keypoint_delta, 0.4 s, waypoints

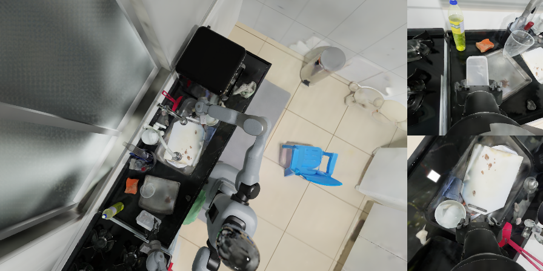R -50 1412 245, -19 98 -4, -98 -19 -8, 43. L -362 1363 -496, -34 85 41, 65 -10 76, 83. Camera 1572, 0 100 8, 100 0 0

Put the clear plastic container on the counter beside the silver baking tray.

R489518531516501511504504512 L461500513497530452536515440
